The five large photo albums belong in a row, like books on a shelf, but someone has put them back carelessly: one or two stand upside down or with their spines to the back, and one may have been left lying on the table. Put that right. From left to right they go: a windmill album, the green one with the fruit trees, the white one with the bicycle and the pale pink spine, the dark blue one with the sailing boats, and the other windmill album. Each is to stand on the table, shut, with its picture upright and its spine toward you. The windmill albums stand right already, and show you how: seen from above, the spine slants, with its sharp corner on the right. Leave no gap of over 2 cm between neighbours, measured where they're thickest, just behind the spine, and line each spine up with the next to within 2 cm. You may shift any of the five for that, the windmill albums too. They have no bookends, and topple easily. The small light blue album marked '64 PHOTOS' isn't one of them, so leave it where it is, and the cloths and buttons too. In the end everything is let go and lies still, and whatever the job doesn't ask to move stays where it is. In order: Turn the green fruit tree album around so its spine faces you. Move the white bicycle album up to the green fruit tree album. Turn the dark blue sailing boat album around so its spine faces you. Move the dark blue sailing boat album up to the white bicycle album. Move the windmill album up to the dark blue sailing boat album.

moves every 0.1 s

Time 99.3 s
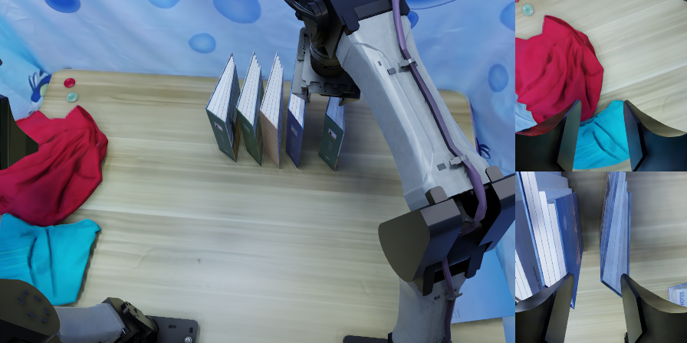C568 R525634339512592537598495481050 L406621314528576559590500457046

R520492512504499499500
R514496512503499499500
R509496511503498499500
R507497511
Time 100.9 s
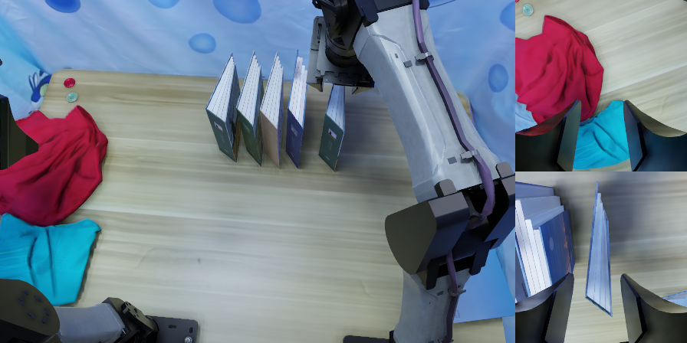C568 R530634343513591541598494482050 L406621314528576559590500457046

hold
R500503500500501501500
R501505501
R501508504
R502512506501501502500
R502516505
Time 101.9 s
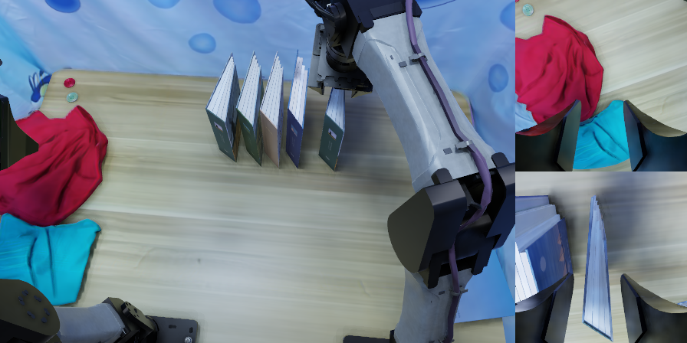C568 R531641346514590541598494481050 L406621314528576559590500457046

R500513497
R499511496
R499509495
R498500496501500502485
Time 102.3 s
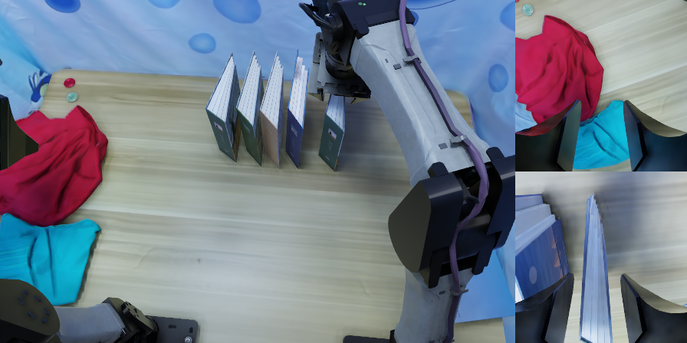C568 R532646346514591539598493480047 L406621314528576559590500457046

R497496497501500503485
R498495496501500503491
R498495495
R498495495
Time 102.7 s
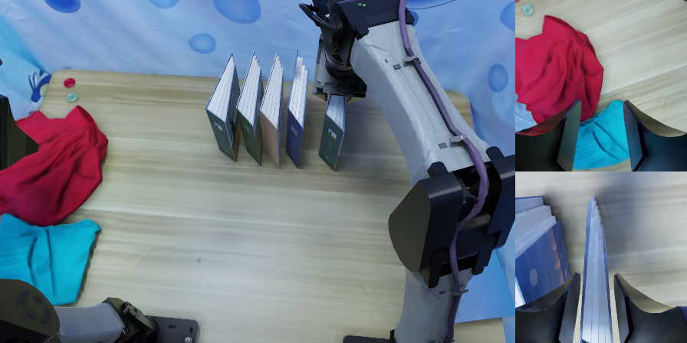C568 R532646347514591539598493480035 L406621314528576559590500457046

R498495495
R498494495501500502465
R498492497501500502465
R498491498502500501478
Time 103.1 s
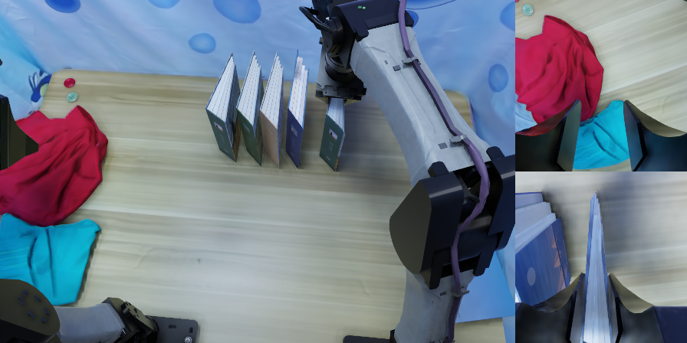C568 R532647346513592538598494481024 L406621314528576559590500457046

R499491499502500501478
R499492499502500501478
R500493499
R500496500
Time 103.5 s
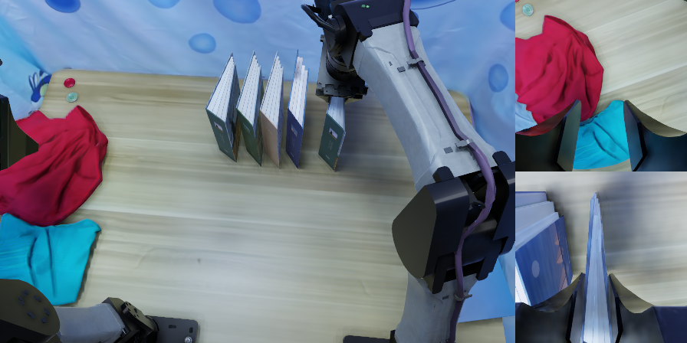C568 R531645345512591540598496481024 L406621314528576559590500457046

hold
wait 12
R498501501
R496501501
R492501501499502501490
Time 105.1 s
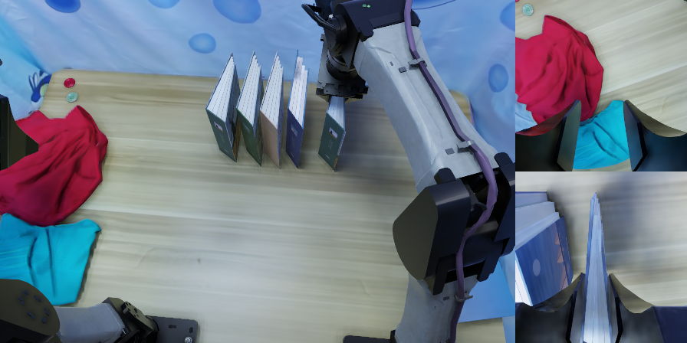C568 R531644345512591540598496480024 L406621314528576559590500457046

R489501501499503501490
R485501502
R483504502499500500490
R487509500
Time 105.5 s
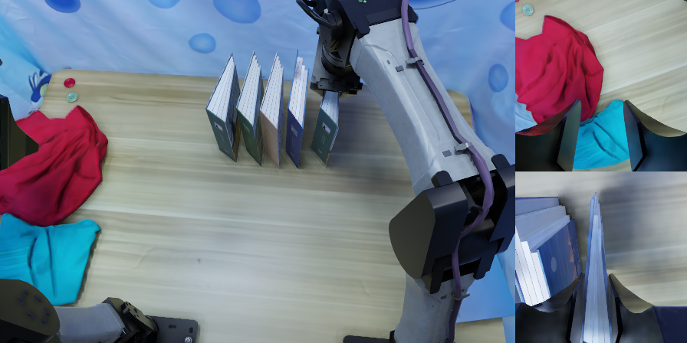C568 R528642346510590542598499478024 L406621314528576559590500457046

R492512499497500499490
R496513499497500499490
R497515500497500498490
R497517500497500498490
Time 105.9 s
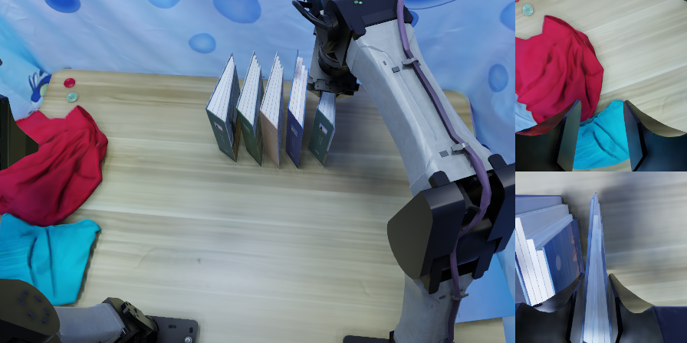C568 R527642346510590542598500478024 L406621314528576559590500457046

R498519500497500498490
R497519500497500498490
R497520500497500498490
R497517501
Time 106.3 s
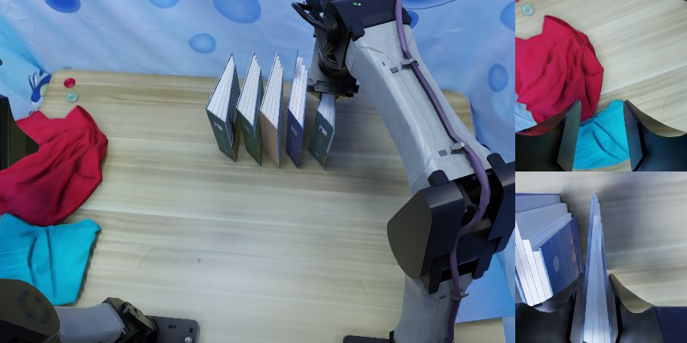C568 R527643346510590541597499478024 L406621314528576559590500457046

R497516501
R497515501
R497515501
R498514501
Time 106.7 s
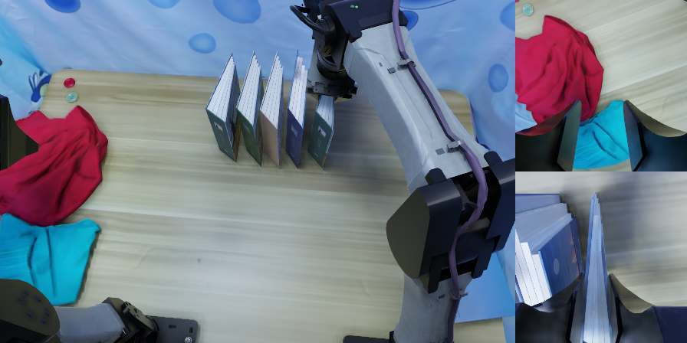C568 R527645346510591541598499478024 L406621314528576559590500457046

R499511500
R500505500
hold
hold
R501501500500500500514
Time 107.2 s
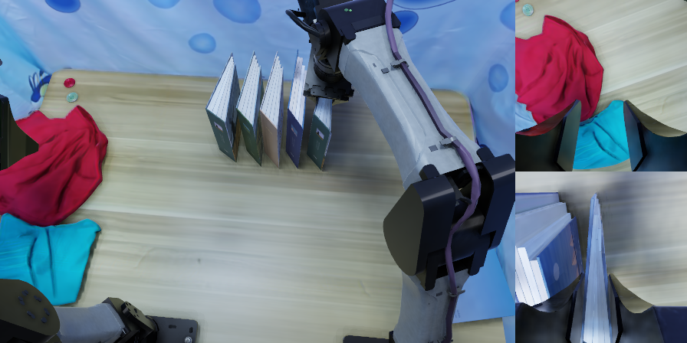C568 R526647346511591540598498478024 L406621314528576559590500457046

R501501500500500500510
R501501500500500500508
hold
R501500498
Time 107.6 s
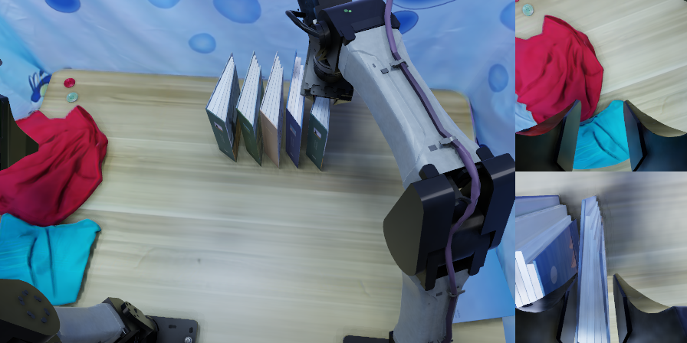C568 R526647347511591541598498478034 L406621314528576559590500457046

R501500498
R501498497
R501496497
R501492494497500499500
R502489492496500499500
R501482491496500499500
R501479491497500499500
R500477488497500499500
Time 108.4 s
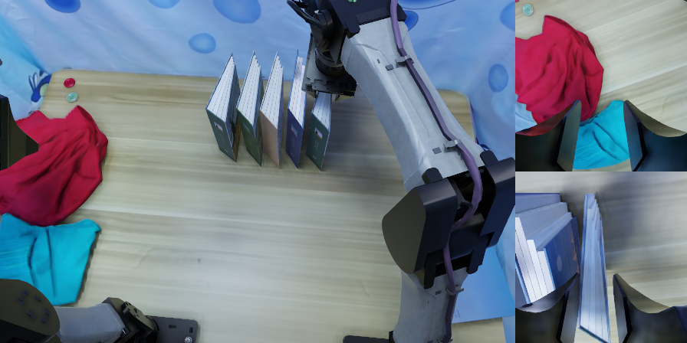C568 R526642346511591540597498478034 L406621314528576559590500457046

R499476485497500499500
R499473482497500499500
R499471481
R502470479499499500500
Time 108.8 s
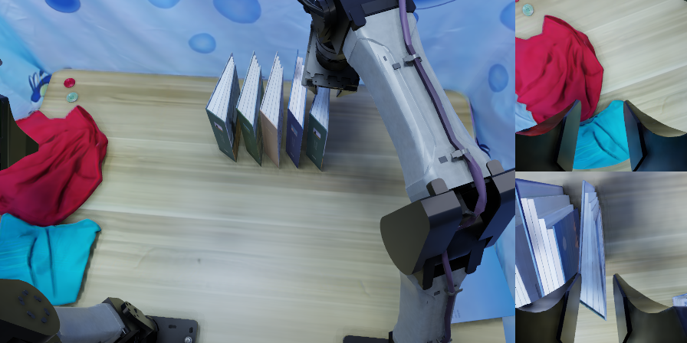C568 R526635343511591540598497478034 L406621314528576559590500457046

R506470477
R512469473502497501500
R516462471505495502500
R524458465508491502509
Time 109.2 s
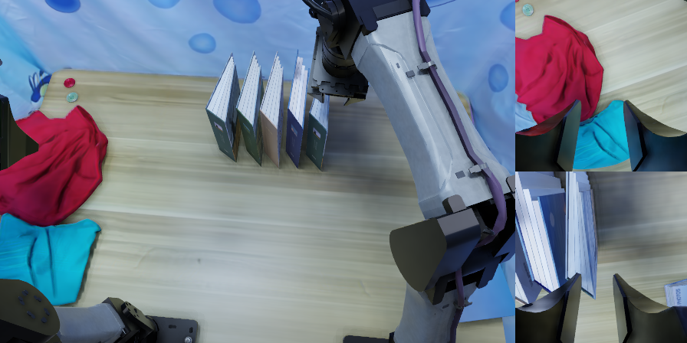C568 R528631335512592538598496480035 L406621314528576559590500457046

R526458468512487503509
R533466464512482504512
R535471463513477504507
R535475460514473504510
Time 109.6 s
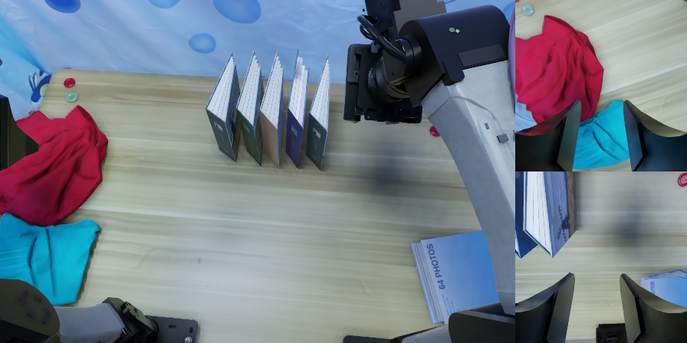C568 R541624321506589546600497492049 L406621314528576559590500457046

R532476459515471504507
R530477458515470504510
R529478459515470504507
R526481464514473504500
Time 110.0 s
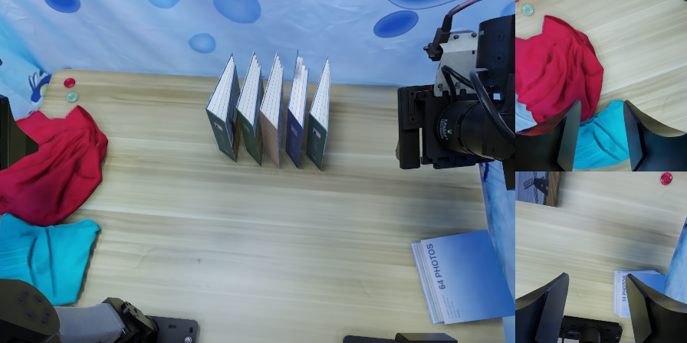C568 R556620306495584554599499511060 L406621314528576559590500457046

R522483469513476503500
R514486478510482503500
R509490483507488503500
R499493489504491503500
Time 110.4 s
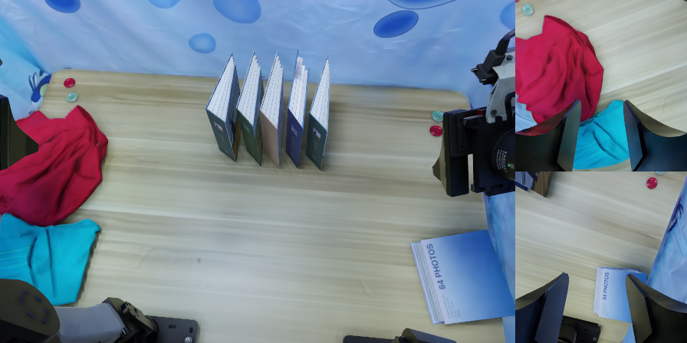C568 R565618300489579560598499519061 L406621314528576559590500457046

R493494491503492503500
R490493493503493503500
R491493494503494503500
R491493494503495503500
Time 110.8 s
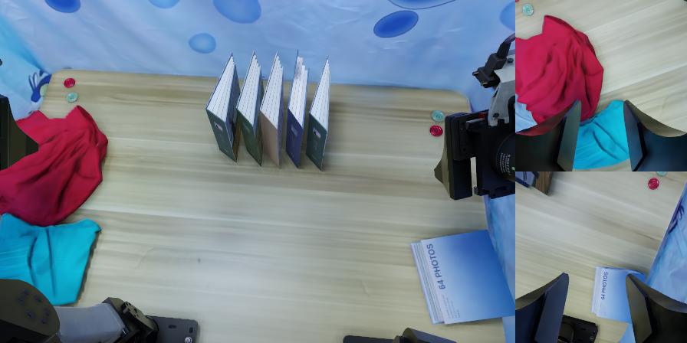C568 R565618299487579560597499522061 L406621314528576559590500457046

R492493494503495503500
R493494494503496502500
R496496496502498501500
R497498499
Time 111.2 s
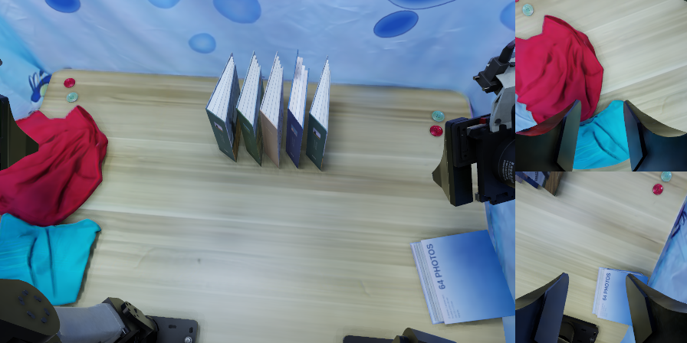C568 R563616298484577562597500526061 L406621314528576559590500457046

R499500500
hold
hold
hold
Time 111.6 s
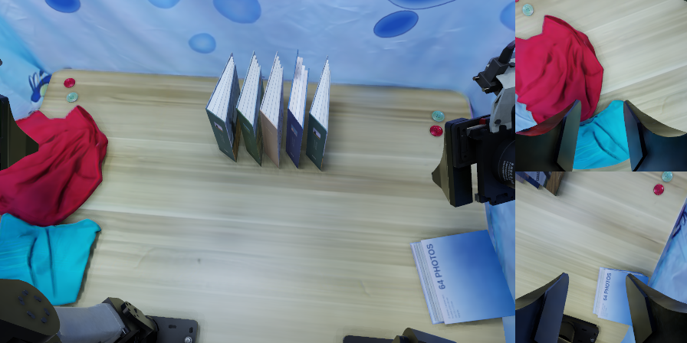C568 R563616297483577561597500526061 L406621314528576559590500457046

hold
hold
hold
hold
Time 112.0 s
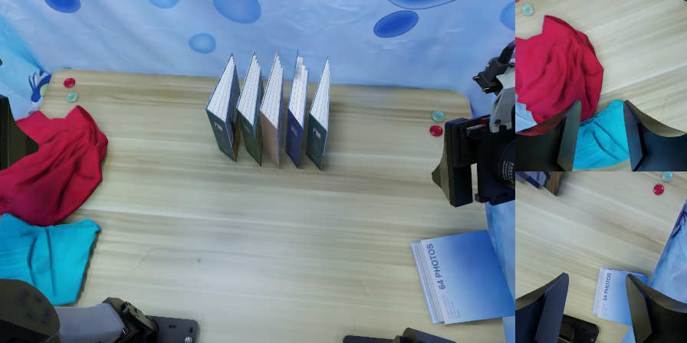C568 R563616297483577561597500526061 L406621314528576559590500457046

hold
hold
hold
hold
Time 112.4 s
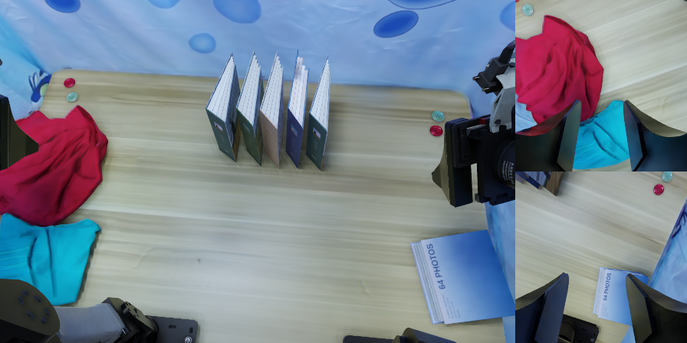C568 R563616297483577561597500526061 L406621314528576559590500457046

done
